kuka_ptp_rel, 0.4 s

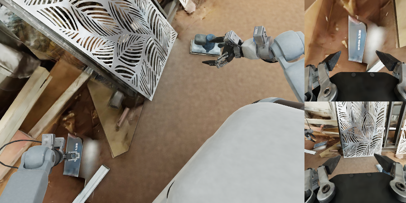R joints -112 61 84 114 25 -24 -57, 302 -450 372, 74 31 -59, 38 -92 -1, 101. L joints -3 -46 79 -74 -71 43 5, 481 252 94, 11 -8 -99, -69 -72 -2, 101. Camera 127 53 1186, 22 -23 -95, -73 -69 0

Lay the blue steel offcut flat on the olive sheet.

L: PTP_REL {A1 -2.80, A2 -6.65, A3 8.23, A4 7.27, A5 -2.88, A6 -1.67, A7 3.90}
